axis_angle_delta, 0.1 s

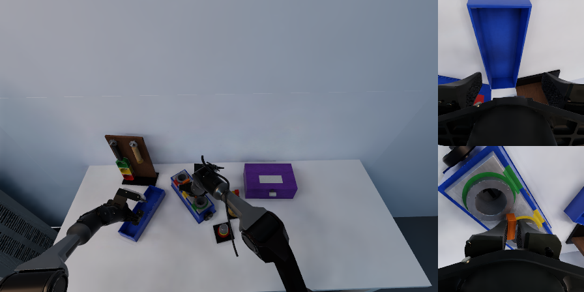R 414 30 104, 27 21 -94, -6 98 20, 12. L 344 281 102, 53 -9 -85, 33 94 11, 91. Camera -60 -53 916, 67 -2 -74, -3 -100 0

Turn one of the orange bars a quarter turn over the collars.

right position: 0.1 0.0 -0.1; rotation: -0.28 -0.24 0.93 21.2; gripper: 0.9
left position: -2.0 -0.4 -3.4; rotation: -0.32 0.90 -0.30 9.6; gripper: 9.2
